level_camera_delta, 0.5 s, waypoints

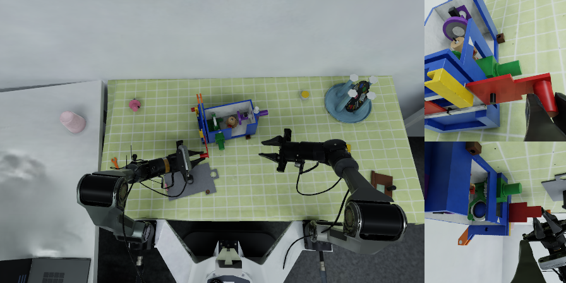R 127 851 266, -83 51 23, -24 3 -97, 33. L -95 922 267, 82 47 34, 17 36 -92, 16. Camera 999, -5 94 33, 100 6 0

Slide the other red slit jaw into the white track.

R500500500500500500501 L498500505500499501485
